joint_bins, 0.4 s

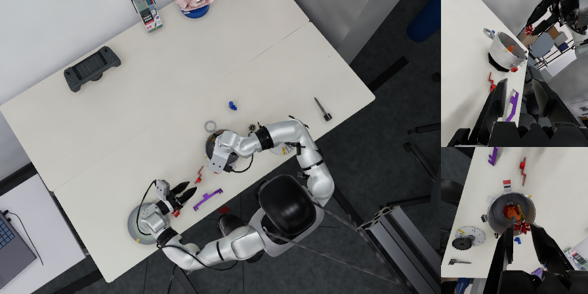R joints -112 -29 75 3 12 46 81, 290 31 172, 14 11 -98, 82 54 18, 25. L joints -31 67 -19 26 -55 32 -92, 246 184 116, 8 -97 -22, -72 -21 66, 40. Camera 76 163 1440, 17 -10 -98, -56 -83 -1

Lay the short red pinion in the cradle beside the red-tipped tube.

105 169 172 152 136 117 132 45 142 152 115 132 139 68 131 123
